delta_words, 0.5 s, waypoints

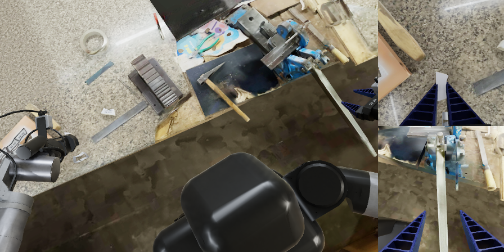R 549 885 279, -47 71 52, 74 0 67, 61. L -428 946 145, -10 89 45, 97 -1 23, 16. Camera 989, 0 98 20, 100 0 0

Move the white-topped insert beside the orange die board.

R right 0 tipaway 0 open 1 L left 14 down 19 near 6 tipaway 1 cw 17 close 16
